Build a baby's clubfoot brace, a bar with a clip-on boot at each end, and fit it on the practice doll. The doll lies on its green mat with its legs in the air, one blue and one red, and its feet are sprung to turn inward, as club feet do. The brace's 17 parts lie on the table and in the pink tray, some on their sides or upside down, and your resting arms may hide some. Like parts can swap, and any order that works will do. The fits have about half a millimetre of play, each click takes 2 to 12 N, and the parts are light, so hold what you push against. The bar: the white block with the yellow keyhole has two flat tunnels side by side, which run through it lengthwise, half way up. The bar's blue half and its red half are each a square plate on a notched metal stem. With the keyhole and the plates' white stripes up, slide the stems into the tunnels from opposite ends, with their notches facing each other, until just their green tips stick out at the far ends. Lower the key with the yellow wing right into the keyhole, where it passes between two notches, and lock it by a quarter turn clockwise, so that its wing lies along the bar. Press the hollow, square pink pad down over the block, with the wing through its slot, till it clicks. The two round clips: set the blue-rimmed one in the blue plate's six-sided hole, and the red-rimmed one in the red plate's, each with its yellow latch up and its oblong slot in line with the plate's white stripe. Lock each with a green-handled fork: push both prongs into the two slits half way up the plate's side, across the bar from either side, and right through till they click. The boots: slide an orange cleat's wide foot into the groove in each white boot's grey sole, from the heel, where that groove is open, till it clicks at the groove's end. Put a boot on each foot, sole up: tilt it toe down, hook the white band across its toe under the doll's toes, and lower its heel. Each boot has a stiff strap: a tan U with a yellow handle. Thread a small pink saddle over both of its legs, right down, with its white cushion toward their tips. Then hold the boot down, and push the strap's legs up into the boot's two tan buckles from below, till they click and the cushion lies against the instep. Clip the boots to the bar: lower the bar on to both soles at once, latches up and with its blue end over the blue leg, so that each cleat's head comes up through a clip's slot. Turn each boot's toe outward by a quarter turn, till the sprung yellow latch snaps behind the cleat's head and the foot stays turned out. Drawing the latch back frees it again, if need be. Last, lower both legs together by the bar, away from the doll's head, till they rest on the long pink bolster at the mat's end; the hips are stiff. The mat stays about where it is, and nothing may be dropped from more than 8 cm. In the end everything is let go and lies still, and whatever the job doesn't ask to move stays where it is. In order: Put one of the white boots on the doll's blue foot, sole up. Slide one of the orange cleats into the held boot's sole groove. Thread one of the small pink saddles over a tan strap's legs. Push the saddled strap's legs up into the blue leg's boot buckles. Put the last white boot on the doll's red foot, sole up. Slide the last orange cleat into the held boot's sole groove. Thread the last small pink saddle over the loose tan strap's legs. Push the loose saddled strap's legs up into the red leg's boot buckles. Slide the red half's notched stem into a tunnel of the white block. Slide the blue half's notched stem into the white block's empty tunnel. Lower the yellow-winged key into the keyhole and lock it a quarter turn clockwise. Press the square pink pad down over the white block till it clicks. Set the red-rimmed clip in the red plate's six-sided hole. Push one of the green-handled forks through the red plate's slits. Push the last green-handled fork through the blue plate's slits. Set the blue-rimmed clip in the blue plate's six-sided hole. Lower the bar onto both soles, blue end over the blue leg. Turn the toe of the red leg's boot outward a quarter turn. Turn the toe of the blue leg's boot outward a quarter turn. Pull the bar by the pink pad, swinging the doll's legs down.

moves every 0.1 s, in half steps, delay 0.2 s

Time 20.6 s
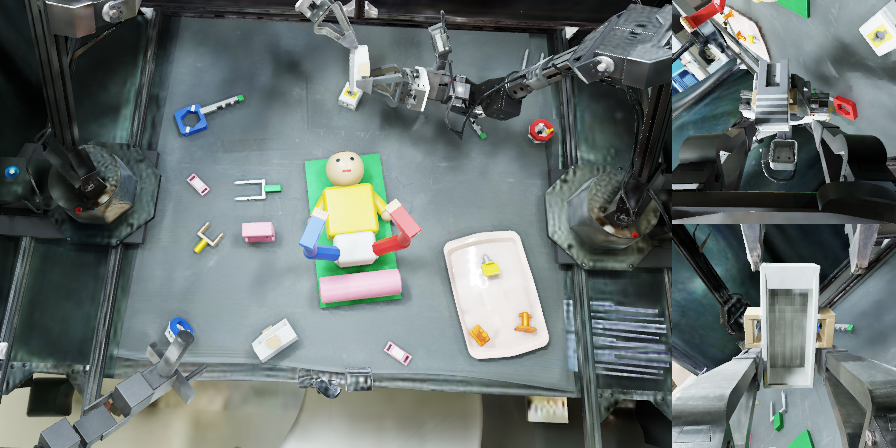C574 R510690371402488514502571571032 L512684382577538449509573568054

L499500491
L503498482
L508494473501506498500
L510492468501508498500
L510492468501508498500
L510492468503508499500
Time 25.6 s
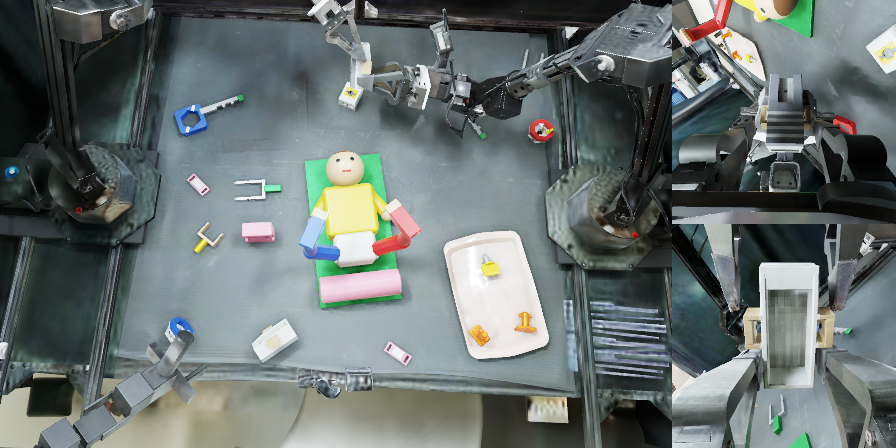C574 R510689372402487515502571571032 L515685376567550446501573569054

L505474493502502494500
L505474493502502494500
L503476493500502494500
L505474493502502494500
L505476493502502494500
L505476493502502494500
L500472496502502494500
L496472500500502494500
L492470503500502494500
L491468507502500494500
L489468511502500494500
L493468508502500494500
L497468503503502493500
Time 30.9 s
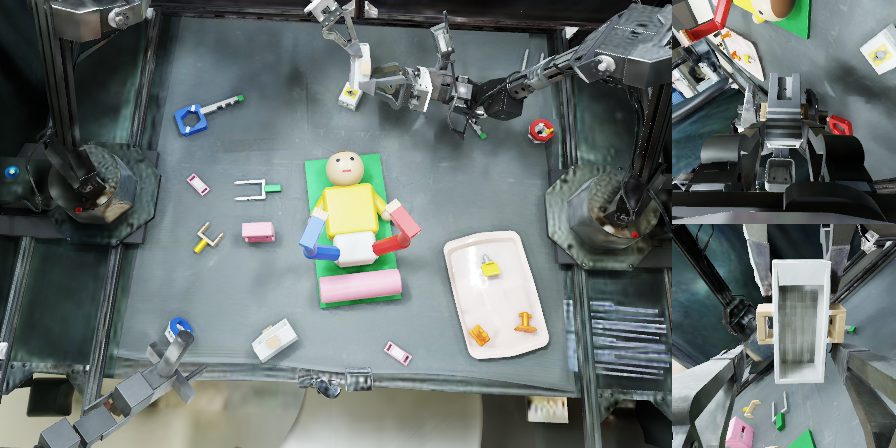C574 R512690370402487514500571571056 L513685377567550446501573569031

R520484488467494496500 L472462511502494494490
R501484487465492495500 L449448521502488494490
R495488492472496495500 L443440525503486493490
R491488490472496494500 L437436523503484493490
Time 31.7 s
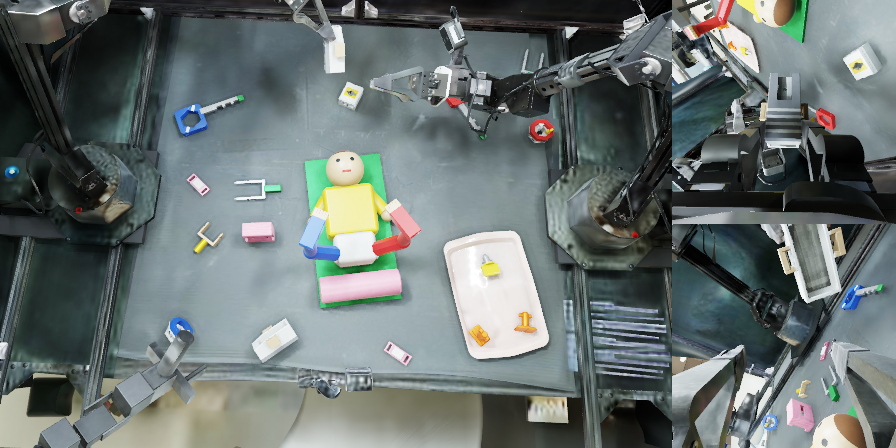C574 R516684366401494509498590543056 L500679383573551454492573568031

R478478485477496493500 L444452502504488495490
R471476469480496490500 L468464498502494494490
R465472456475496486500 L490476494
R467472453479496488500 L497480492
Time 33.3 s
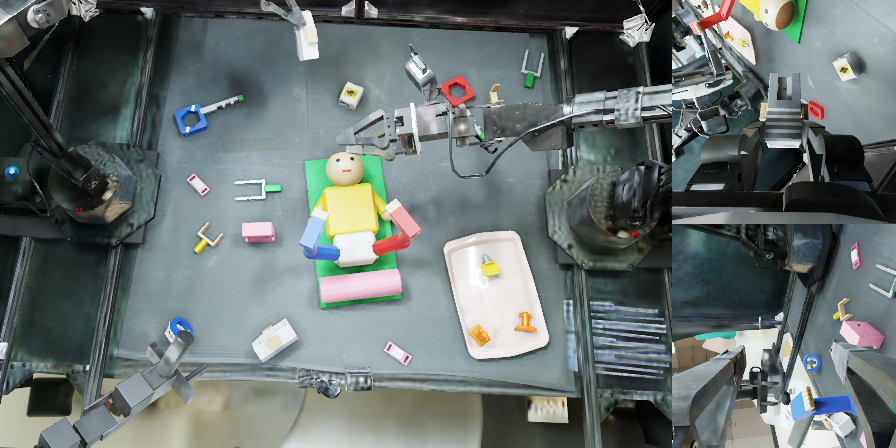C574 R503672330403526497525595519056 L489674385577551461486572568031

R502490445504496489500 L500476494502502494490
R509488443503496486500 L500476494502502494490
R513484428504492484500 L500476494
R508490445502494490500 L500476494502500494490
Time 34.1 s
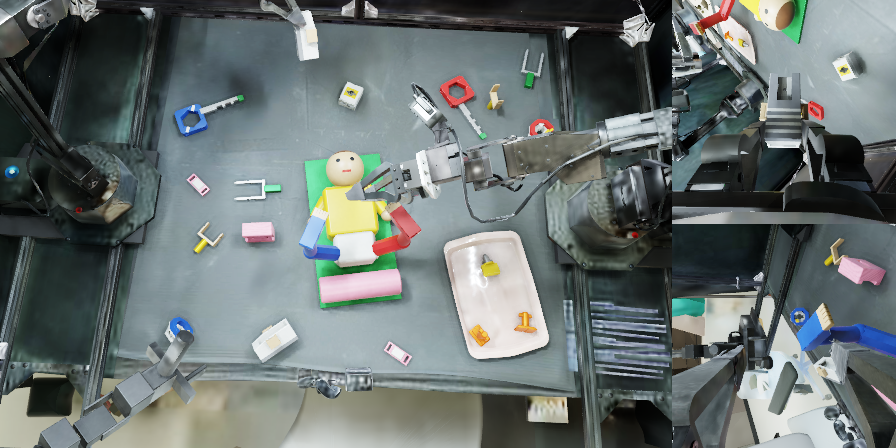C574 R507669308409540491537590525056 L489674385577551461486572568031

R523490453502494488500 L500476494502500494490
R530490450503494486500 L500476494502500494490
R538488435504492484500 L500476494502502494490
R525492452502492488500 L500478494
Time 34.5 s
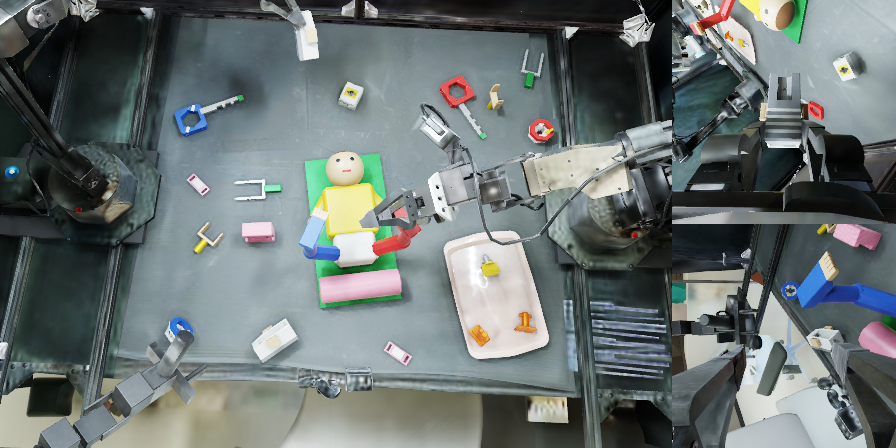C574 R513667298412547488542586528056 L489674385577551461486572568031

R530496456504492489500 L500476494
R539496455504494484500 L500476494
R550494442505490483500 L500476494502500494490
R534496457503492486500 L500476494502500494490
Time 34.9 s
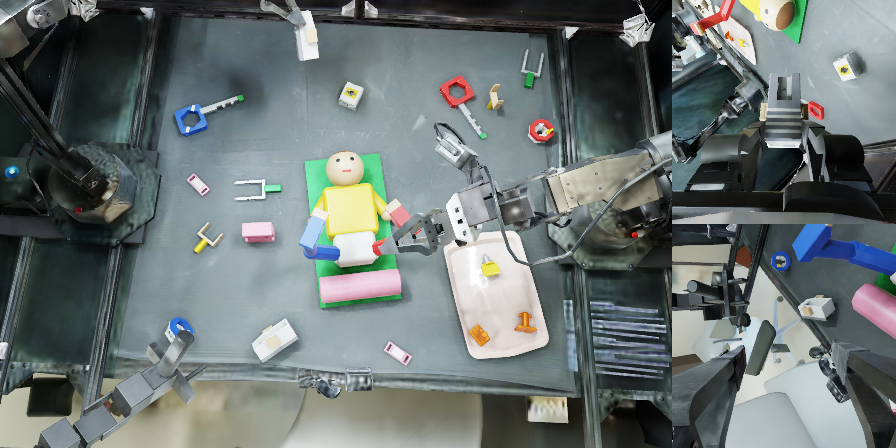C574 R520666289417553485547582532056 L489674385577551461486572568031

R534506462506492485500 L500478494502502494490
R543516461507492481500 L500476494502502494490
R552516449507490477500 L500476494
R555528448508492473500 L500478494
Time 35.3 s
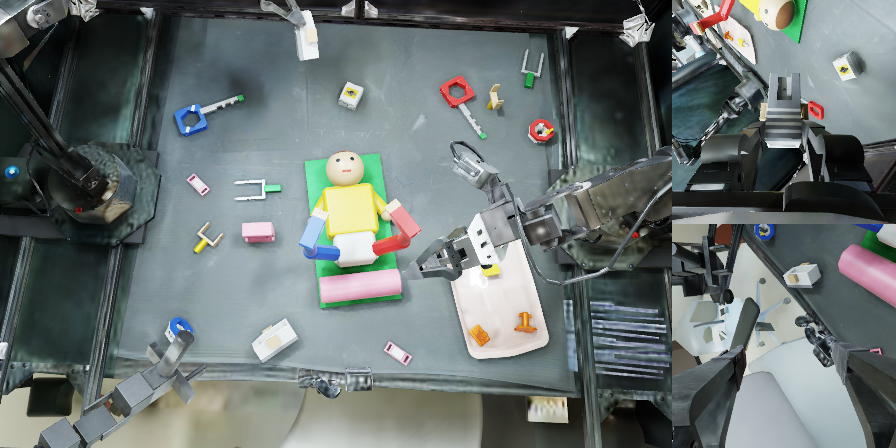C574 R528666281423561481552577536056 L489674385577551462486572568031

R552540454511494472500 L500476494502502494490
R546542458511494472500 L500476494502502494490
R540556464513496471500 L500478496
R536570467517498468500 L500478494
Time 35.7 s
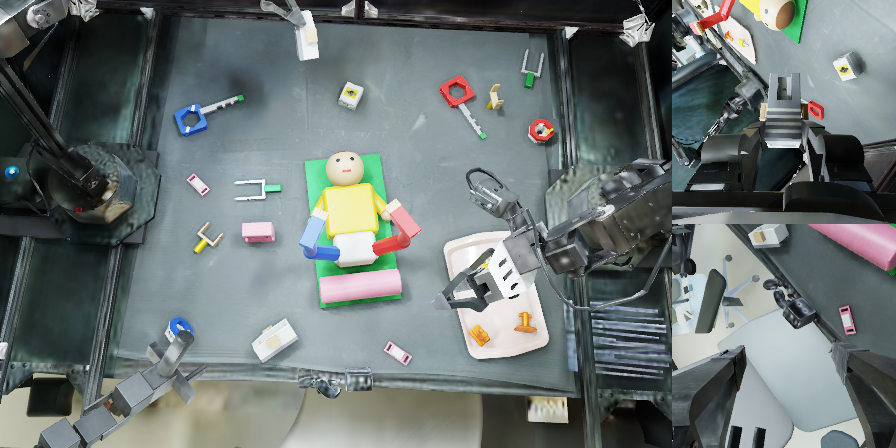C574 R538670272434572480560568542056 L489674385577551461486572568031

R530568473515500472500 L500476496502500494490
R531570476517500472500 L500478494502500494490
R532574478518502471500 L500476494502500494490
R531570482519502473500 L500478494
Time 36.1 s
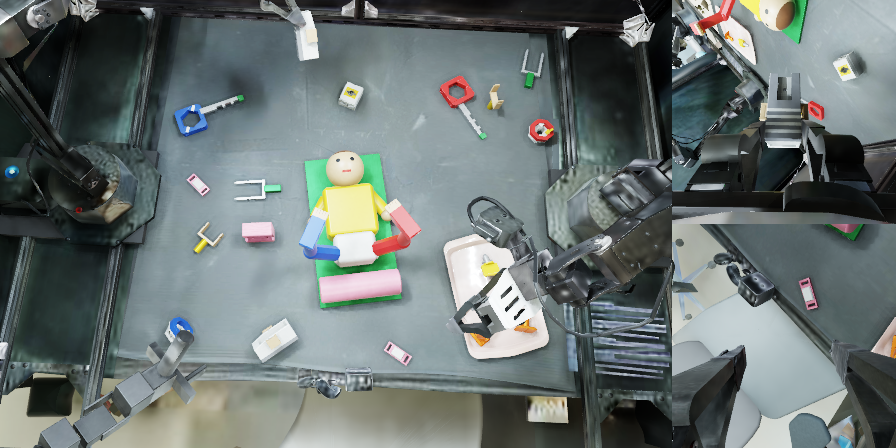C574 R545680266447583484569554548056 L489674385577551461486572568031

R534570483521502474500 L500474494502502494490
R539572483522502472500 L500476494
R537568487521502474500 L500476494502502494490
R540564492525502475500 L500476494502502494490
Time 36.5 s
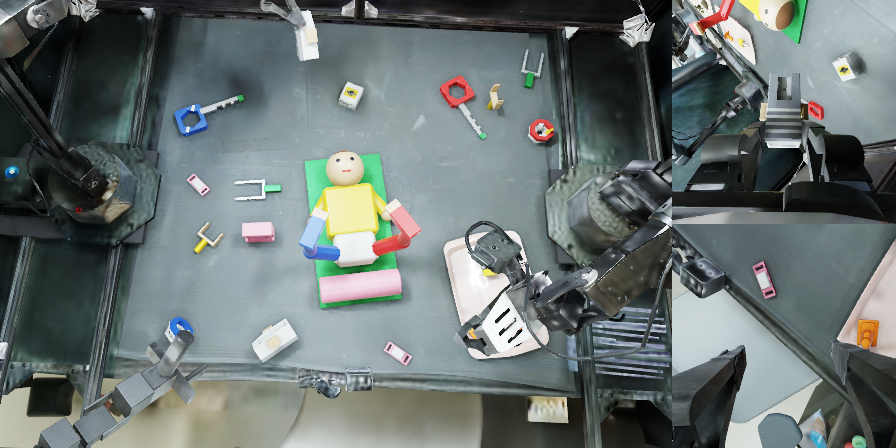C574 R552691263460591493576538552056 L489674385577551461486572568031

R541562494524502477500 L500478494
R540558496523502479500 L500478494
R527542498517502485500 L500476494502500494490
R519532501515502489500 L501476496502500494490
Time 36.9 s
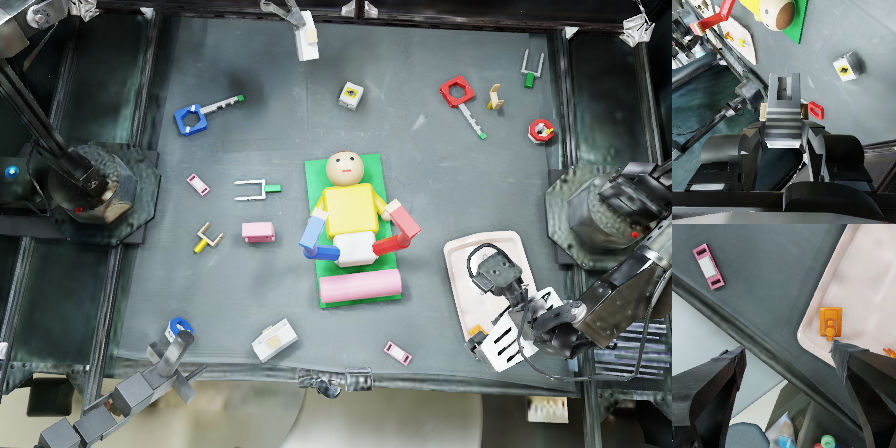C574 R559702261473596504580521556056 L489674385577551461486572567031

R518530503515502489500 L500476494502502494490
R520530504517502489500 L500476494502502494490
R516526502514504491500 L500476494502502494490
R514522503512502492500 L500476494502502494490
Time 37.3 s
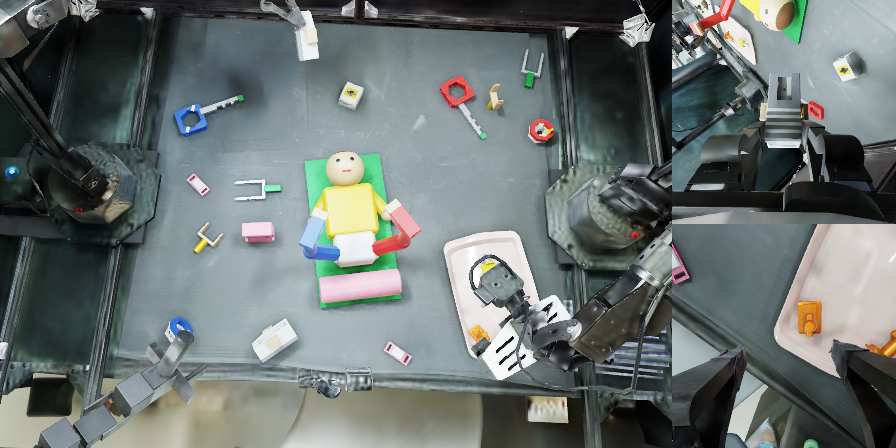C574 R563707261479597510581512557056 L489674385577551461486572567031

R512520502511502494500 L500478494502500494490
R512520502511504494500 L500476494502500494490
R514522503511502494500 L500476494502502494490
R511520504511502494500 L500478494502502494490
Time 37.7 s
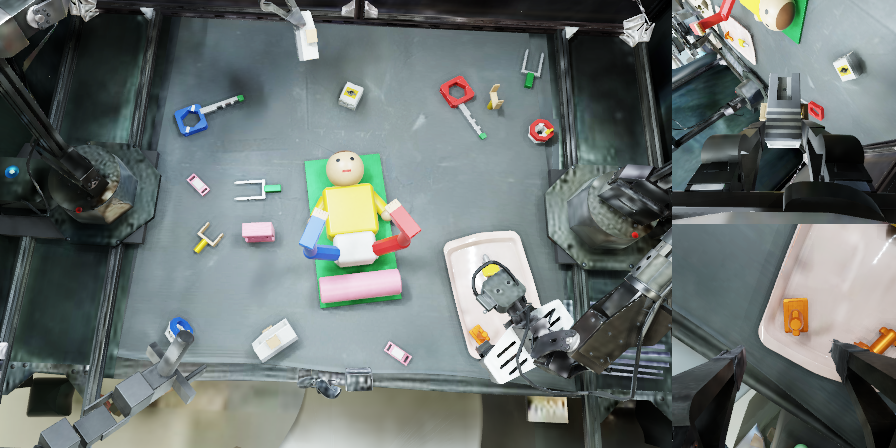C574 R566709261482597515582506557056 L489674385577551461486572567031

R507514505508502495500 L500478494502502494490
R503510503506502496500 L500474494502502494490
R501508503 L500476494502502494490
R501508503 L500478494502500494490
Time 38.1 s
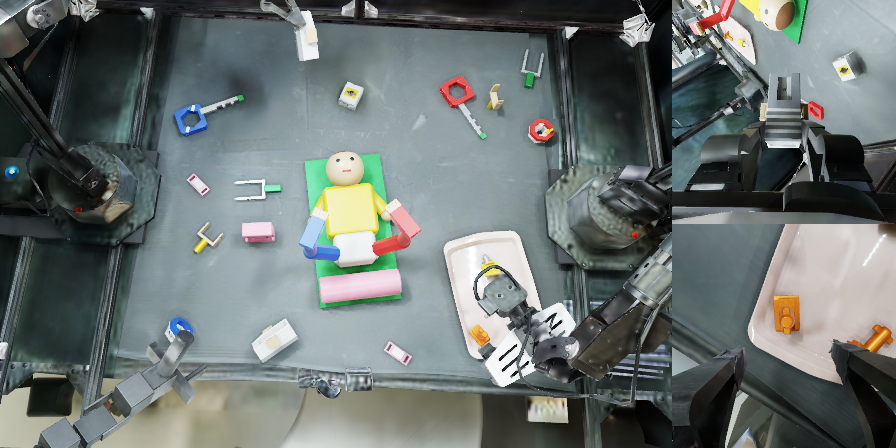C574 R568711261484597518582503557056 L489674385577551461486572567031

R500508504505502498500 L500478494502500494490
R500508504505502498500 L501476496502502494490
R499508502 L500476494502502494490
R500508504 L500474494502502494490
R499508504 L500476494502502494490
R500508504505502498500 L501476496502500494490
R500508504 L501476496502500494490
R500508504 L500476494502502494490
R499508504505502498500 L500476494502502494490
R495526509507500498474 L500476494502502494490
R492540516508498497474 L501476496502500494490
R493540519508498497485 L501476496502500494490
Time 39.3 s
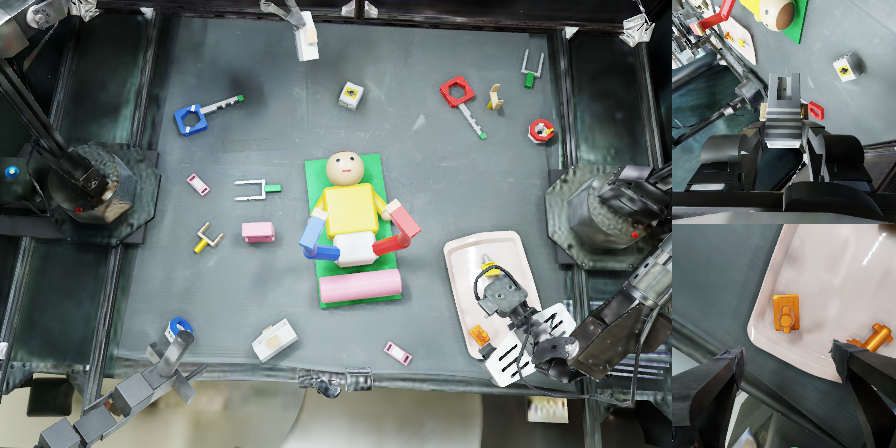C574 R568711260484597518582503557051 L489674385577551461486573567031

R495540524508500497500 L501476496502502494490
R497540525508502495500 L500476494502502494490
R497538525508502495500 L501476496502500494490
R498532523508502495500 L501476496502500494490
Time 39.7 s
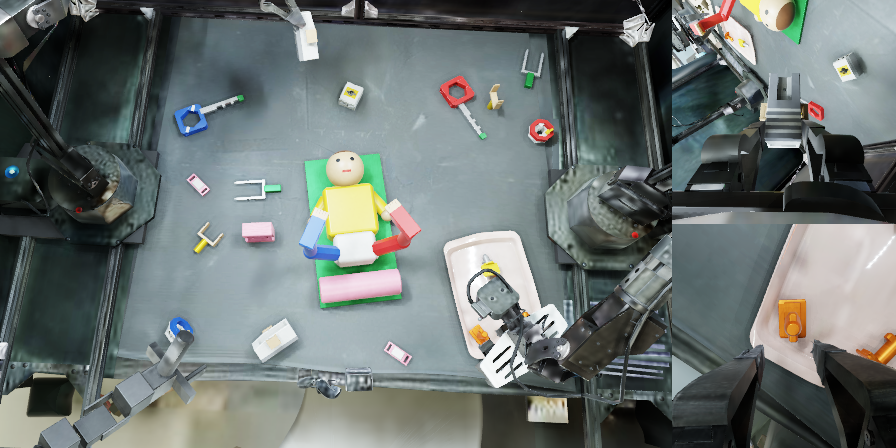C574 R566716260484597517581503559031 L489674385577551461486573567031

R499528523508502497500 L501476496502500494490
R500530522508502497500 L500476494502502494490
R499530523508504497500 L501476496502502494490
R499532523508504497500 L501476496502502494490
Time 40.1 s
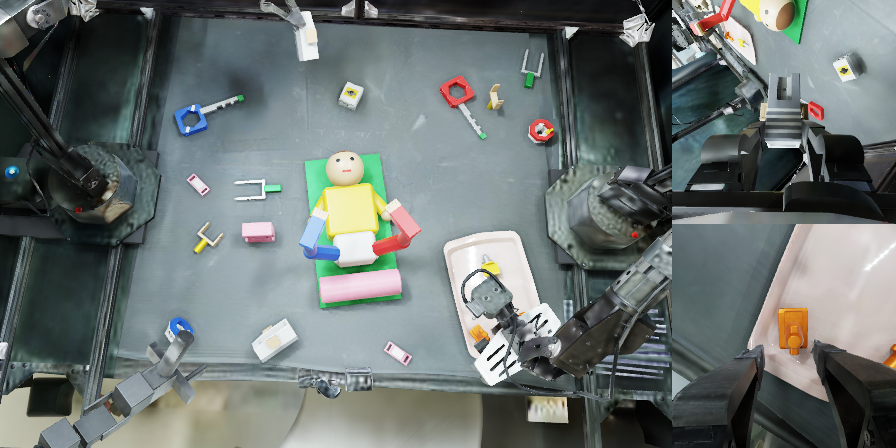C574 R566719261484597518580502560031 L489674385577551461486572567031

R500526522508504497500 L500476494502502494490
R503520520508504497500 L501476498502500494490
R503516520508504495500 L501476496502500494490
R503516520508504495500 L501476496502500494490
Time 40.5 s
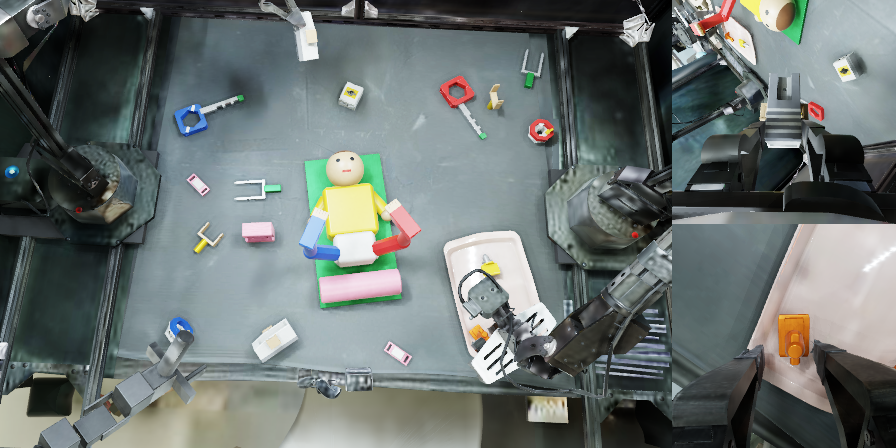C574 R565721262484597518580502560031 L489674385577551461486573567031

R503516520508504497500 L500476494502502494490
R503514519508504497500 L501476496502502494490
R503514519508504497500 L501476496502500494490
R502514518508504497500 L501476496502500494490
R504514517508504497500 L501476496502500494490
R502512516506504496500 L500476494502502494490
R503514519508504497500 L500476494502502494490
R503514519508504497500 L500480496
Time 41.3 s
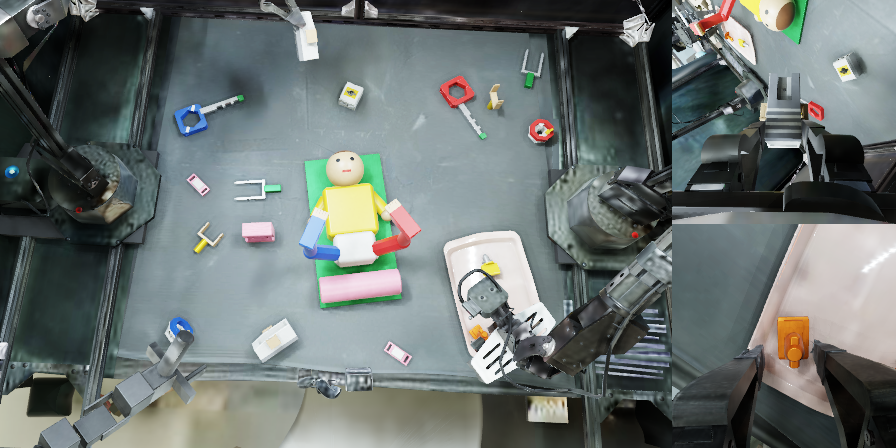C574 R565722262484597518580502560031 L489674385577551461486572567031

R502512518506504496500 L501480496
R502512516506504496500 L501482496
R504514517508504497500 L501482496
R504514517508504497500 L501482496
R502512516508502497500 L501482496
R502512516506502496500 L501482496
R504512517506502496500 L501480496
R504514517508504497500 L501482496
R503512519508504497500 L501482496
R504512517508504497500 L501482498
R505516521508504495500 L501482496
R505520526511504494500 L501482496
R505522532511504494500 L501482496
R504518529511504494500 L501482498
R503518525508504495500 L499484497
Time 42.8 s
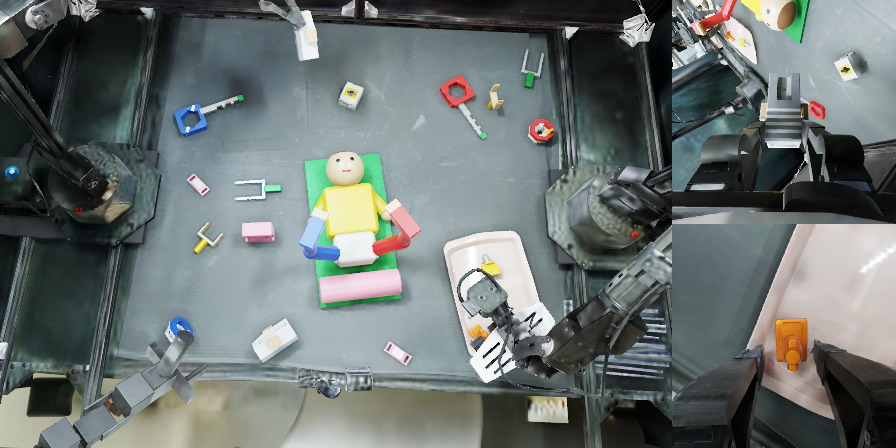C574 R565722263485597519580501559031 L489673385577550461486573567031

R503516520508504495500 L501488498
R503514519508504497500 L502492501
R503514519508504497500 L500492500
R503514519508502497500 L502492501
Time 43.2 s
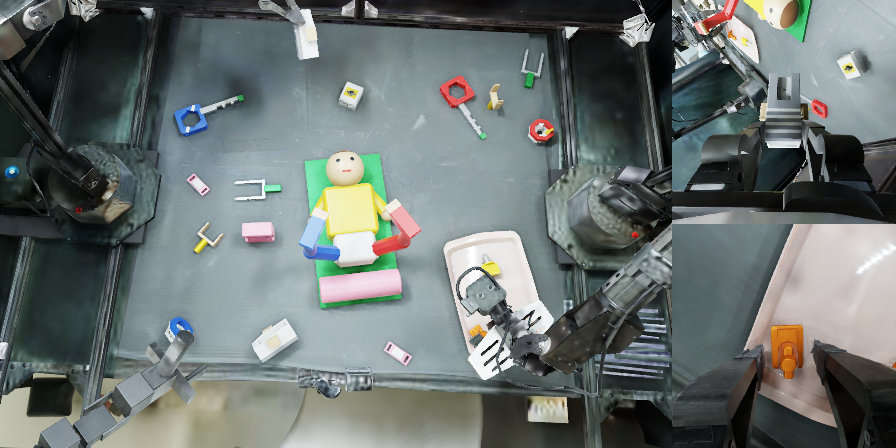C574 R565723264485597520581500559031 L489672384578550461487572568031

R503512519508502497500 L502492501
R503512519508504497500 L502494501
R503512519508504495500 L500494500
R503512519508504497500 L502492501
R503514519506504496500 L502492501
R502512516506502496500 L502494501
R504512517506502496500 L502492501
R504512517508504497500 L500492500
R504512517508504497469 L510496497491490501490
R502510516506504496469 L518498492479482505490
R502510516506502496483 L521504489471476508490
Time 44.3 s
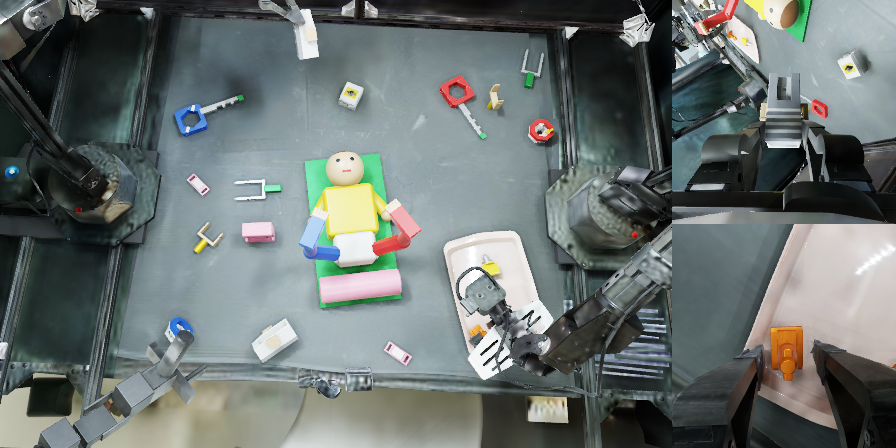C574 R565723264485597521581500559024 L489672384578550462487573567031

R503510514506502496488 L522508483469476509490
R503510514505502498488 L522508483469476509490
R502508511505504498488 L520508482469476509490
R501480513505504498490 L520510482469478509490
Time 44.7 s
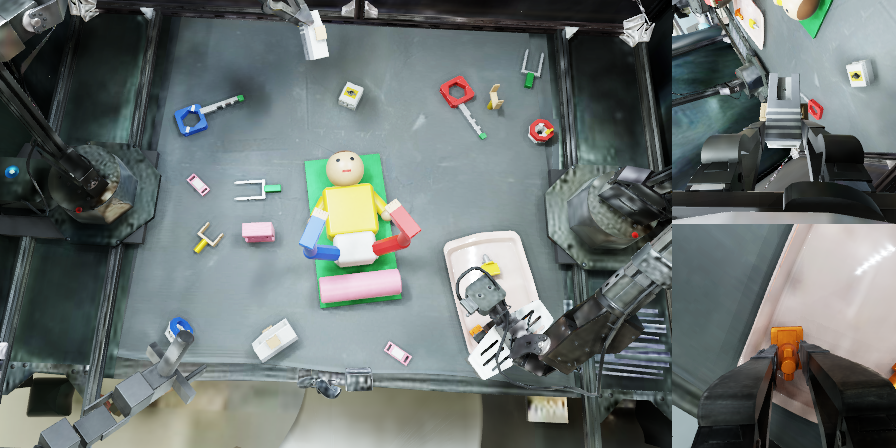C574 R565723264486597521580499559012 L492673384581547465474582551031

R499450513505504498490 L519510484469478509490
R491428518502500501490 L517510483470480510490
R480420524499498502490 L514510486473480509490
R478436528 L511508489480484507490
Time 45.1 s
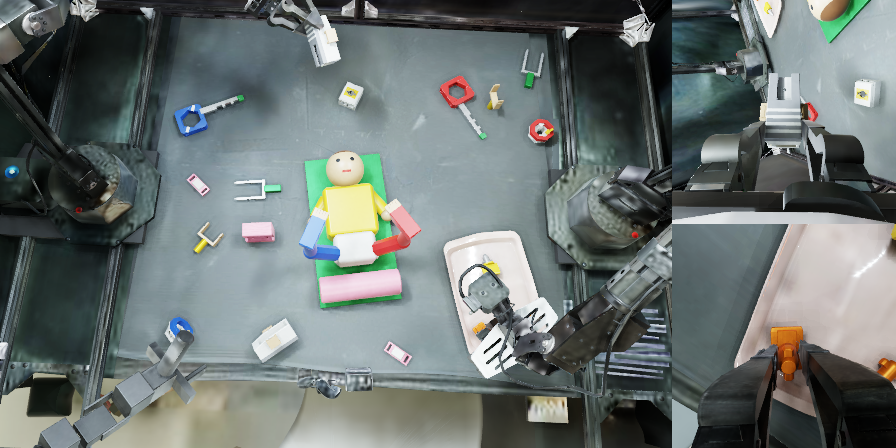C574 R566718265486597522580498560012 L496675382583546468462588529031

R475440537500500504490 L509508488481486505490
R473440547500498506490 L509508488478486506490
R468438554500496506490 L511508487478486506490
R468442560504496506490 L511508487480486507490
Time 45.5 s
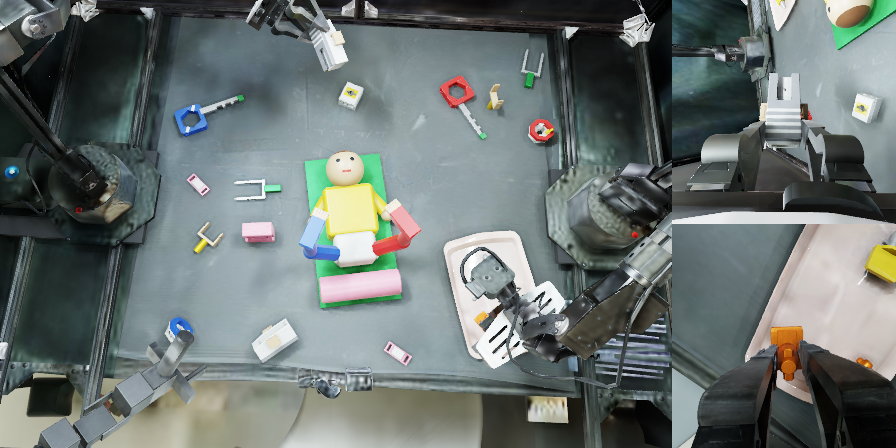C574 R563706269483597519578501562012 L498676381584545471456589512031

R469446563504496506490 L510510487478484506490
R469446563506496507490 L509510488478484506490
R464448565507496503490 L507510488478484506490
R461452566510494502490 L508510486478486506490
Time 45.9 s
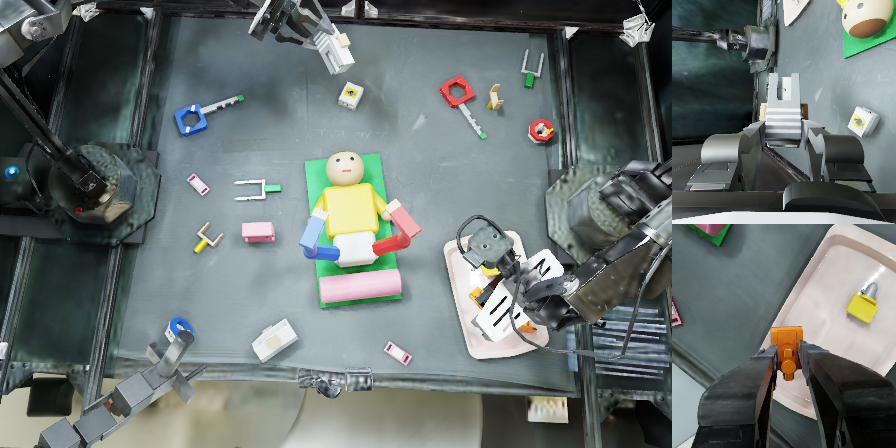C574 R558696278478596518575505567012 L499678380585545474452588495031

R459452568510496502490 L508508486478486506490
R457456567513496499490 L507512488478486506490
R455458571514496497490 L507512488478486506490
R456460569514496497490 L507512488480486507490
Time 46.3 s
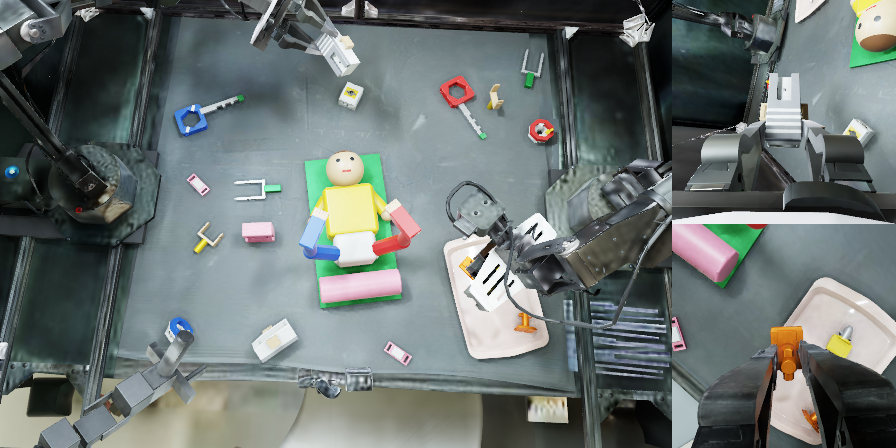C574 R552687289475594521570503571012 L501679379586545477450584478031

R458464574516498493490 L506512485478486506490
R458466574516496491490 L505512487478486506490
R458468576516498491490 L504512489478486506490
R463470578517498489490 L504514489478484506490
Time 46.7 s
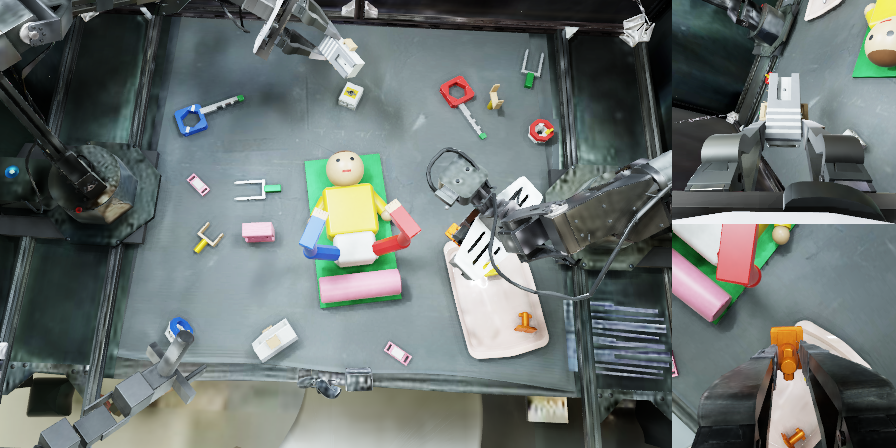C574 R546679300475593527566496575012 L502681378587545480451578462031

R467470579515498489490 L504514489478484506490
R471472581515500489490 L504516489477486508490
R472476583514500486490 L503516486477486508490
R471478585515500484490 L503516486477484508490
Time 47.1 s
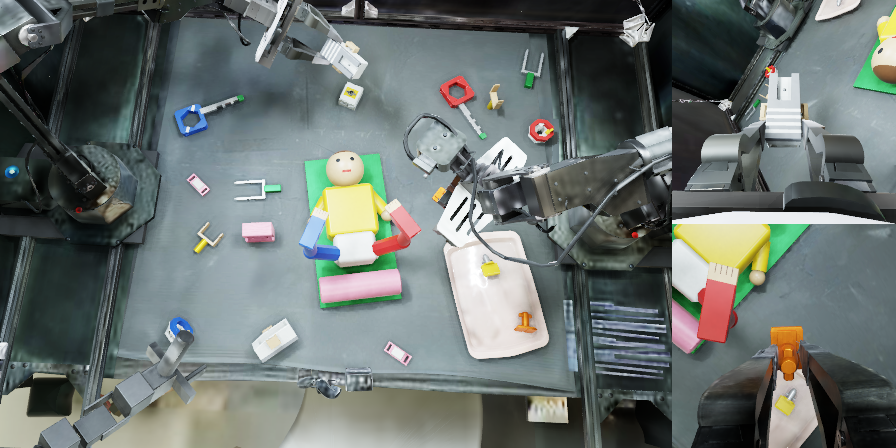C574 R540673312478591534562487577012 L503683378587546483453571447031

R474478582514500486490 L501516486478486506490
R472486583514500482490 L503516486478486506490
R471492585512500479490 L500518489477484508490
R471496579510502480490 L501518487480486507490
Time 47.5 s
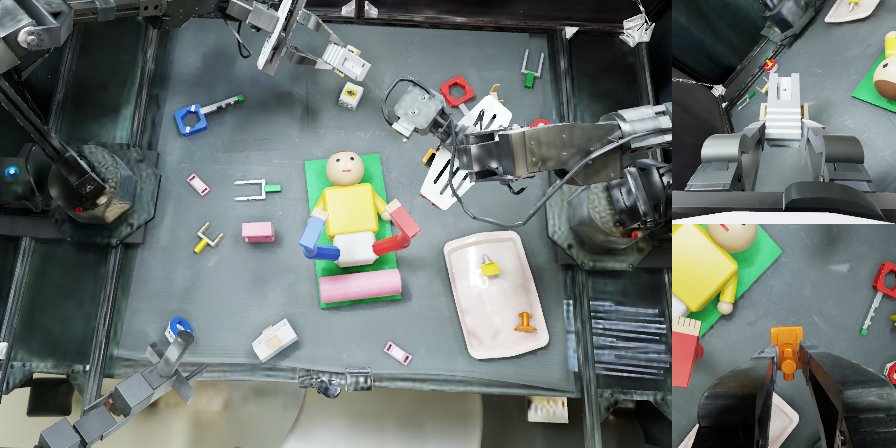C574 R536669325483590540558476578012 L503685377587547486456561434031

R469506578509502478490 L500512489488492504490
R466516581508502475490 L500506489493498502490
R469518574506504479490 L498504493
R470526572506504479490 L499504491
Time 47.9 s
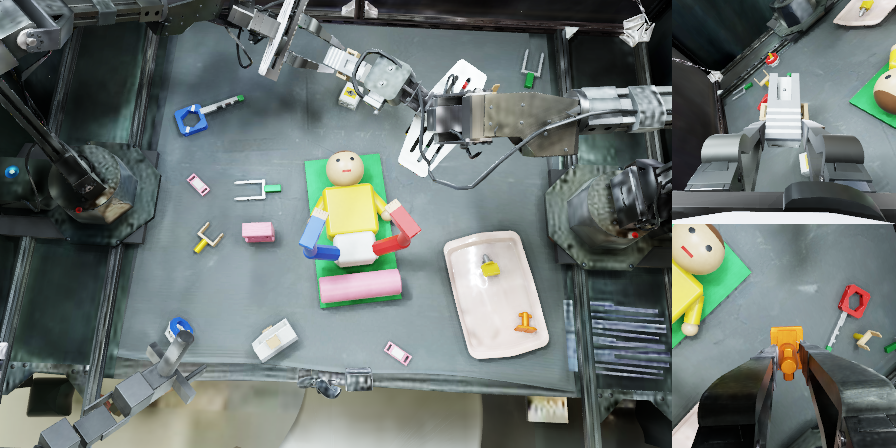C574 R531668338493589545552465578012 L503687376587548488461553425031

R469532569504502478490 L498506493
R473532564504502478490 L498504493
R477530560503504482490 L498504493
R482526551501504486490 L499504491
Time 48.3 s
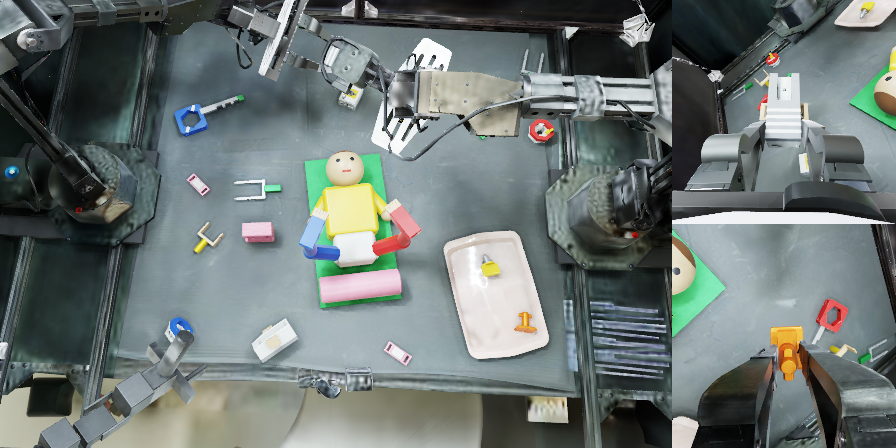C574 R526672348503588547546457578012 L503687376587548488461552424031

R486522546501504487490 L498506493
R489520539502504490490 L498506493
R493516536502504490490 L498506493
R496510526503504493490 L498506493
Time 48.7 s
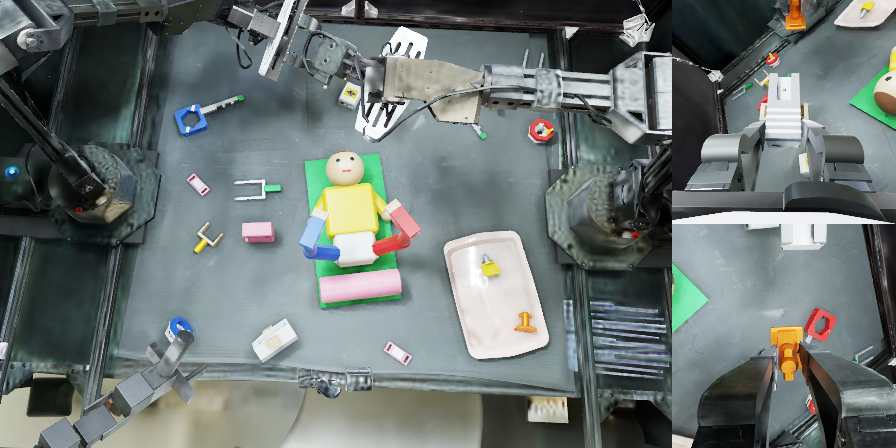C574 R523677356510587547541453578012 L503687376587548488461552424031

R495508524502506494490 L498506493
R492508520501506496490 L497506492
R491506524 L498506493
R491506524 L498504495
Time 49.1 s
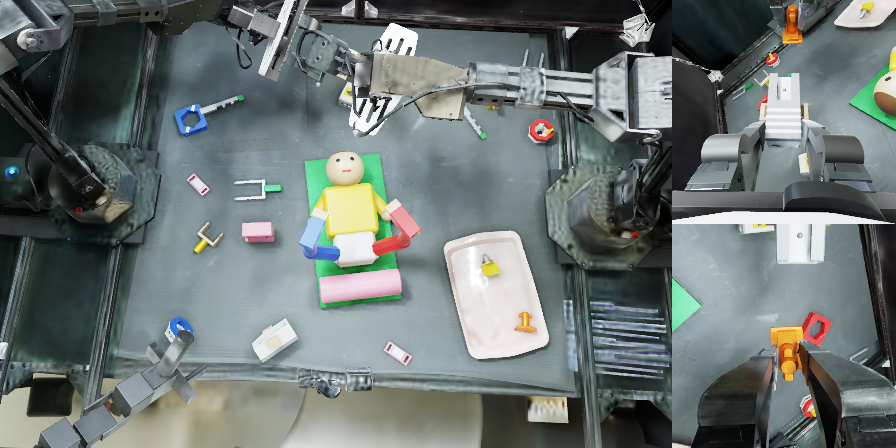C574 R521678358513587548540451578012 L503687376587548488461552424031

R491506524 L500504496
R495504517 L500502496
R500502517 L500504496
R503502514 L500502496
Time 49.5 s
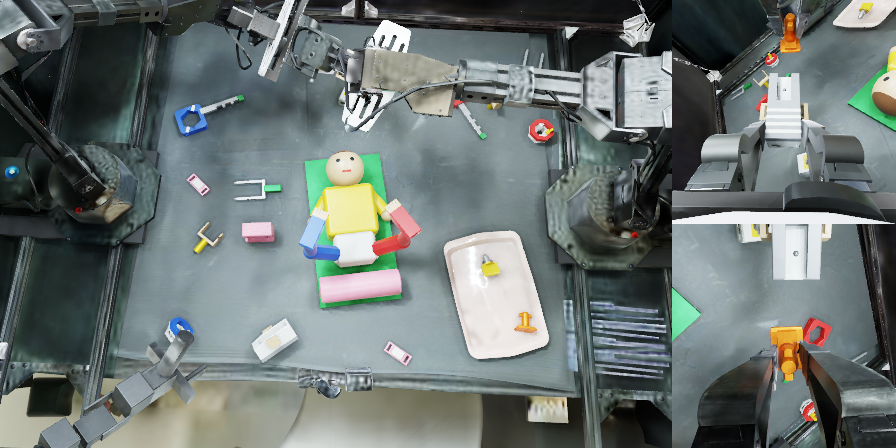C574 R519679360513587548540451578012 L503687376587548487461552424031

R501500513 L500502496
R502502511 L500504496
R504502512 L500502496
R503500508 L500504496
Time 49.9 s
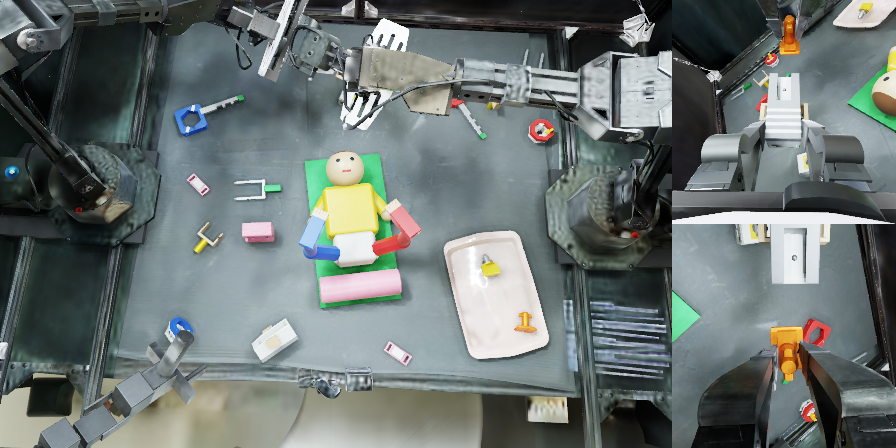C574 R519679361514587548540451577012 L503687376587548487461552424031

R503502508 L500504496
R502500507 L500502496
R502502507 L500502496
R503500508 L500502496
R502500507 L500504496
R503502510 L500504496
R502502507 L500502496
R503500508
R503502508
R503500508
